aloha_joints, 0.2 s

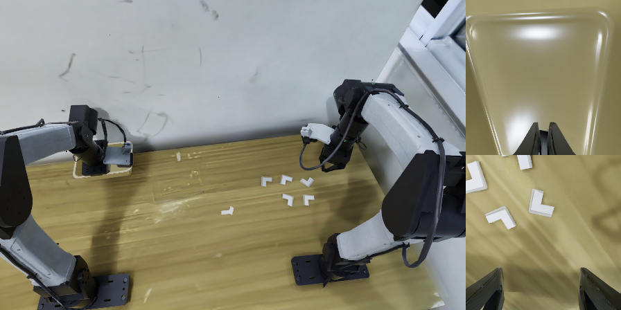R joints -7 89 73 -75 0 -64, 260 -341 139, -2 0 -100, 84 -54 -2, 55. L joints 0 103 60 -33 -3 87, 356 321 23, 23 5 -97, -97 -6 -24, 8. Camera -79 3 729, 54 -11 -84, -10 -99 6
[0.005, 1.801, 1.042, -0.575, -0.056, 1.513, 0.08, -0.116, 1.549, 1.274, -1.317, 0.001, -1.122, 0.56]

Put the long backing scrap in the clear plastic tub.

[0.019, 1.790, 1.042, -0.561, -0.021, 1.527, 0.04, -0.116, 1.549, 1.274, -1.317, 0.001, -1.122, 0.57]
